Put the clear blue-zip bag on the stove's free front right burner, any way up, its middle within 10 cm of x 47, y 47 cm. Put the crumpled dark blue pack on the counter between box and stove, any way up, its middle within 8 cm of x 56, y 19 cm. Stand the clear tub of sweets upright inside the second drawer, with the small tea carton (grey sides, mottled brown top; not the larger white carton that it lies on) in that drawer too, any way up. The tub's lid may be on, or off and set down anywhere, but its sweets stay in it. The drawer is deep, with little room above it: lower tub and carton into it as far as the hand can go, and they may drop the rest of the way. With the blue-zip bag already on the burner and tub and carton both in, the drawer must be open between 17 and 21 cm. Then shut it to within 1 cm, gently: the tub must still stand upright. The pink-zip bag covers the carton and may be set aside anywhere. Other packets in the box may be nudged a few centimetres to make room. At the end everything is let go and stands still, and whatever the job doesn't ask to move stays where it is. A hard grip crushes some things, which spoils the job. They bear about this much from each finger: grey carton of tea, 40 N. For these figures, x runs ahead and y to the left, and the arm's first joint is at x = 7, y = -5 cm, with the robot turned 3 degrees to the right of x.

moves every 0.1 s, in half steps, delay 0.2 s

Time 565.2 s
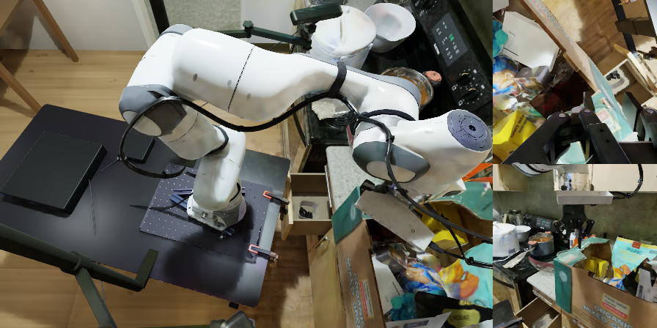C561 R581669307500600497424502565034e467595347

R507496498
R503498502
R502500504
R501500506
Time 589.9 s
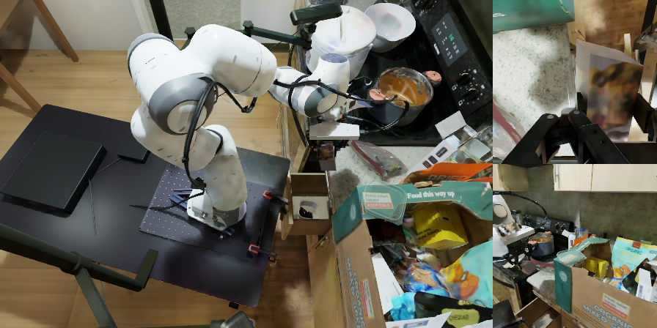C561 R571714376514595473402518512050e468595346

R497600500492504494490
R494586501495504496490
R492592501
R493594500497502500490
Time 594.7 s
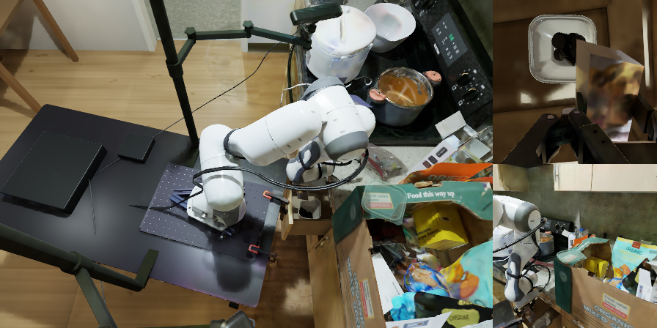C561 R568810390503598483401506514050e558642361

R503494500
R501496498
hold
hold
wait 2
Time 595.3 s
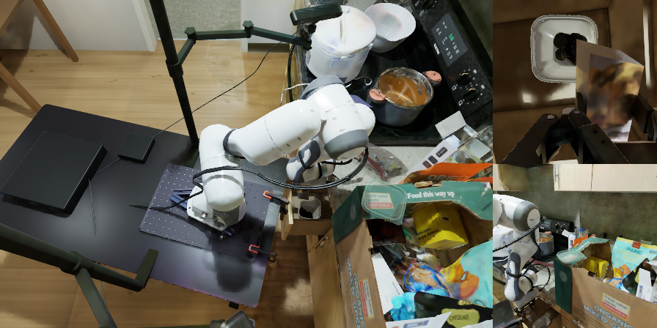C561 R568809390504598483401506514050e557641361

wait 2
R501508506
R500514510503498502490
R498518513
R498524516506498502490
R497528518508498503490
R497532520509500504490
R500534520508500503490
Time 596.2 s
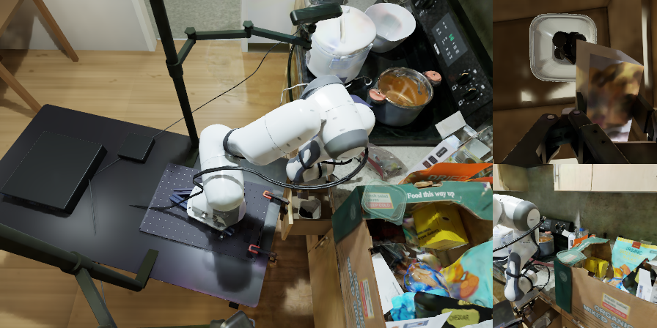C561 R568809390504599483401506513050e557641361

R503530517505500504490
R503526512
R505522511
R505520511
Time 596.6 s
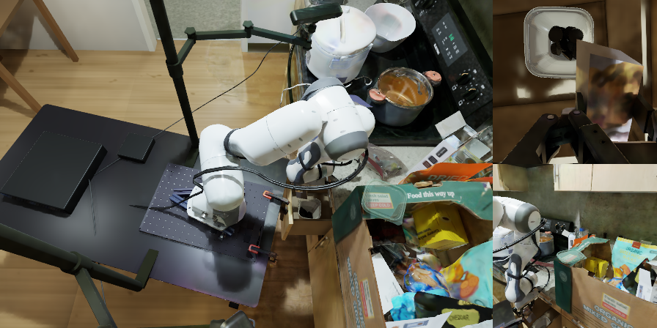C561 R567810392503599486401505513050e558643362

R505518511
R503518510
R501518508
R501514506
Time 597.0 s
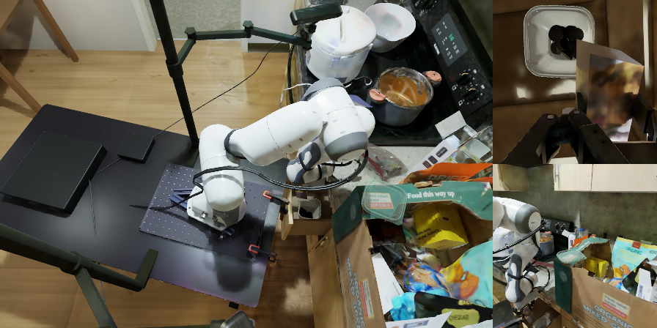C561 R567811392503599486401505513050e559644362

R500508503
hold
hold
R500496500
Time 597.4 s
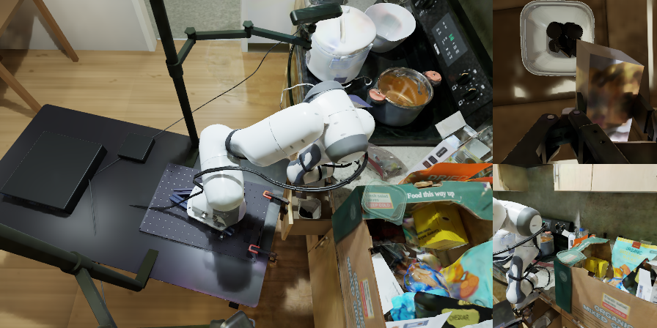C561 R568814393502599487401504514050e559646362

R500494500
R498496499
R498496499
R498496499
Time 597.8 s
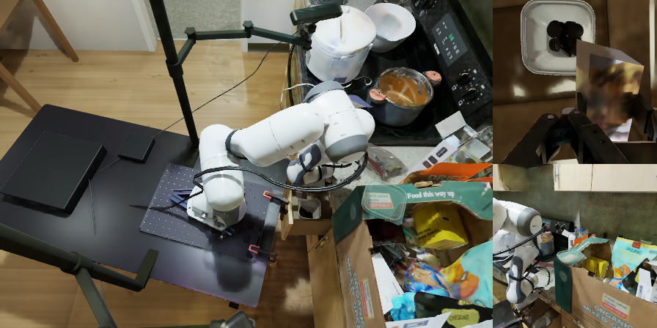C561 R568814393502599487401504513050e560646362

R498496499
R498496499
R498496499
R498496499
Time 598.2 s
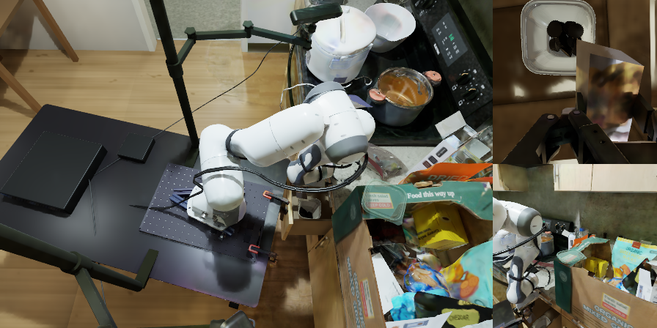C561 R568814393502599487401504513050e560646361

R498496499
R498496499
R498496496
R500496497
R500496497
R501496498
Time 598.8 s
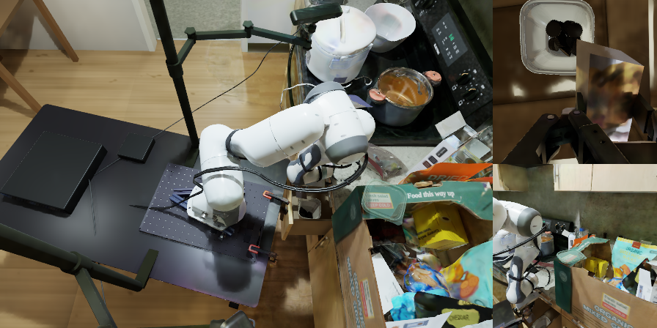C561 R568814393502599487401503513050e560646361

hold
hold
hold
hold
